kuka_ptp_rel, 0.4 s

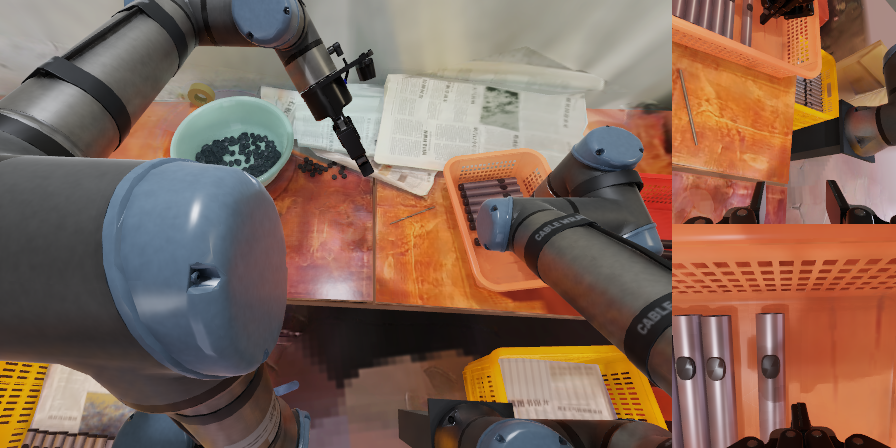R joints -88 -92 -131 -48 89 84, 404 -375 58, 0 -2 -100, -99 -14 0, 0. L joints -91 -110 -84 -114 59 84, 461 -31 234, -52 -51 -68, -76 -7 64, 44. Camera 74 -2 750, 46 4 -89, 5 -100 -2

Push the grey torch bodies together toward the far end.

R: PTP_REL {A1 0.15, A2 -3.19, A3 -1.26, A4 4.45, A5 -0.03, A6 0.11}
R: GRIP(0.3)
L: GRIP(43.6)
